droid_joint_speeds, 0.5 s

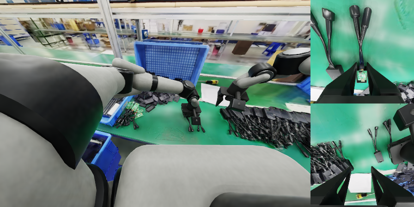R joints -78 84 -74 -110 -17 -47 -67, 371 -291 149, 0 0 -100, 43 90 0, 51. L joints -70 4 -84 -86 -28 -10 -71, 406 -146 16, 8 1 -100, -1 100 1, 26. Torso joints 520. Base. Camera 62 61 482, 70 0 -72, 1 -100 0

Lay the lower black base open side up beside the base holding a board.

[0.00, 0.00, 0.00, 0.00, 0.00, 0.00, 0.00, 0.42, -0.11, 0.07, 0.06, -0.11, 0.09, 0.00, -0.05, 0.70, 0.000, 0.000, 0.000, 0.000]
